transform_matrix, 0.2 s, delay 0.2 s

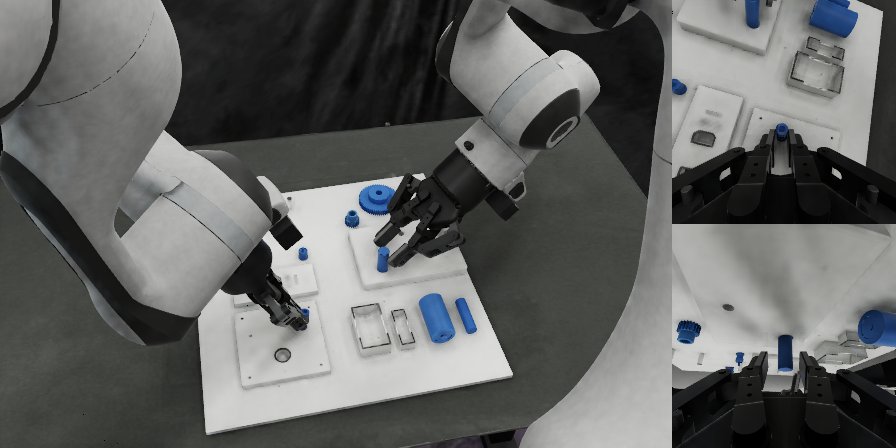R 448 -181 58, -18 74 -65, -97 -24 0, 32. L 372 -29 45, -5 -46 -89, -95 -25 18, 11. Camera -107 9 720, 67 -13 -73, -19 -98 0
right matrix: 0.152 -0.972 -0.181 0.448 -0.629 -0.236 0.741 -0.181 -0.762 0.001 -0.647 0.058; gripper: 0.032
left matrix: 0.308 -0.950 -0.049 0.372 -0.854 -0.253 -0.455 -0.029 0.420 0.183 -0.889 0.045; gripper: 0.011

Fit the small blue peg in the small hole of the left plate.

right matrix: 0.151 -0.972 -0.181 0.446 -0.627 -0.236 0.743 -0.181 -0.764 0.001 -0.645 0.061
left matrix: 0.305 -0.951 -0.045 0.371 -0.852 -0.251 -0.459 -0.027 0.426 0.179 -0.887 0.044; gripper: 0.000
